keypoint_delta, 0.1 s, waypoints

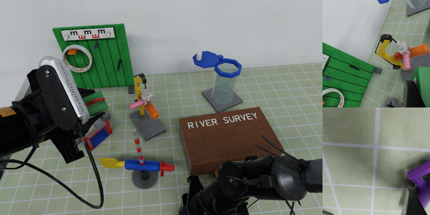R 27 570 154, -40 91 0, 11 5 -99, 29. L -136 293 269, 46 52 72, 37 62 -69, 33. Camera 588, -4 75 66, 100 5 0

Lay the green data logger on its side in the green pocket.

R500464506498499503500499494 L499499501489480522514522476
